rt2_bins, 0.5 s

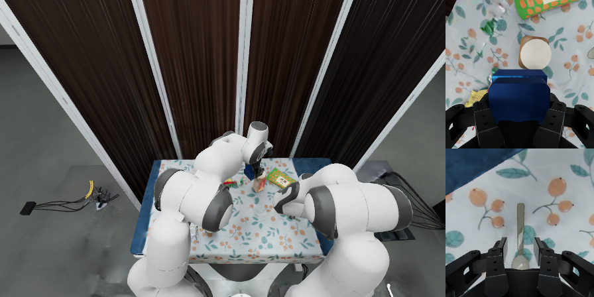R 390 -279 47, 0 0 -100, -90 44 0, 36. L 552 -66 191, 0 1 -100, -81 -59 0, 59. Camera -100 64 1124, 66 2 -75, 2 -100 -1

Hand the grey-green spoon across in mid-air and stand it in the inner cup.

0 128 128 128 128 128 128 147 116 169 110 128 128 101 196
